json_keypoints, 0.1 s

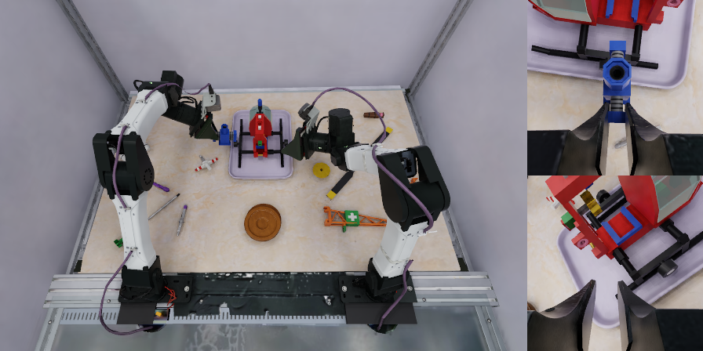R 411 -72 100, 40 86 -32, 80 -50 -34, 24. L 463 160 111, 7 -78 -62, -99 -12 5, 16. Camera -114 -18 855, 49 2 -87, 0 -100 -2
{"right": {"points": [363.8, -175.1, 138.9, 393.9, -61.1, 107.7, 428.9, -82.9, 92.7]}, "left": {"points": [455.4, 254.0, 185.3, 445.6, 157.8, 111.9, 481.2, 162.3, 110.1]}}

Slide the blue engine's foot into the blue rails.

{"right": {"points": [363.7, -175.0, 139.2, 394.4, -61.3, 107.6, 428.5, -82.7, 92.9]}, "left": {"points": [464.9, 233.8, 171.2, 457.1, 130.0, 110.6, 477.1, 130.5, 110.5]}}
